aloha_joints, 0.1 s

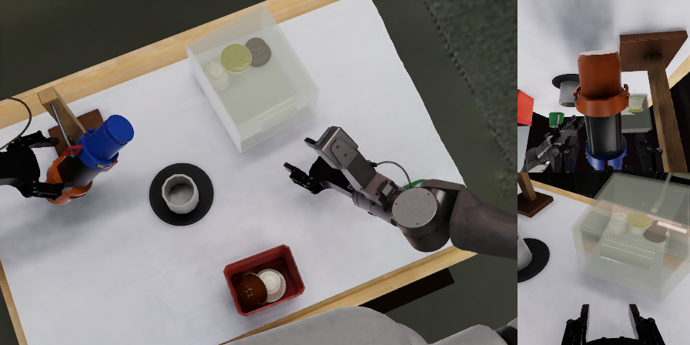R joints 6 58 -64 -98 46 -7 -18, 379 -188 59, 73 39 -56, 48 -88 1, 48. L joints -76 34 118 -43 117 21 63, 491 182 149, -1 -72 -69, 100 -2 0, 69. Camera 97 9 1214, 24 -10 -97, -39 -92 0
[-1.324, 0.590, 2.063, -0.748, 2.050, 0.368, 1.108, 0.98, 0.108, 1.019, -1.110, -1.702, 0.795, -0.118, -0.312, 0.69]

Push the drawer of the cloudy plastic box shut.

[-1.390, 0.668, 2.062, -0.774, 2.048, 0.366, 1.189, 1.00, 0.108, 1.019, -1.110, -1.702, 0.795, -0.118, -0.312, 0.71]
